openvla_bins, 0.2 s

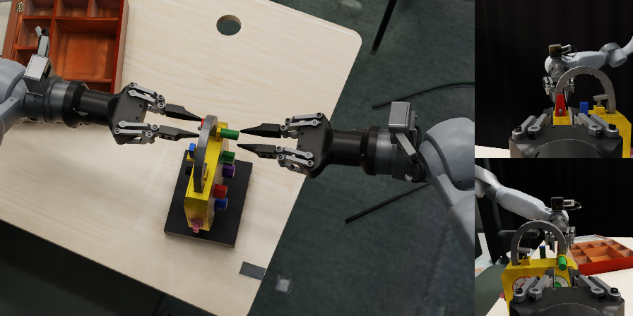R 13 -28 906, -95 -10 30, 22 -88 42, 23. L -62 -46 910, 98 19 -7, -21 90 -39, 25. Camera 1015, 0 -39 -92

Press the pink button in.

130 136 126 128 128 131 66 120 127 127 128 128 128 71
